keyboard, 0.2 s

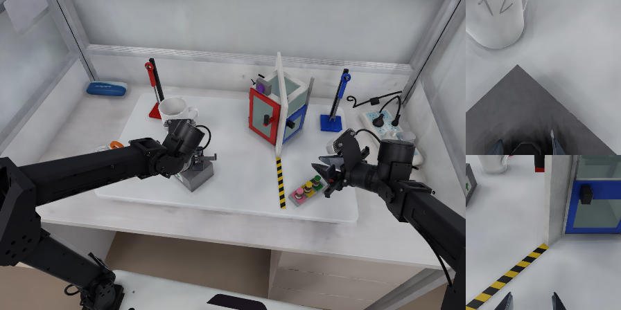R 204 599 447, -63 43 65, 72 0 69, 28. L -139 639 500, 1 76 66, 100 -1 0, 33. Camera 710, -2 78 62, 100 2 0

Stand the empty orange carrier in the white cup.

R> x1 L> r2
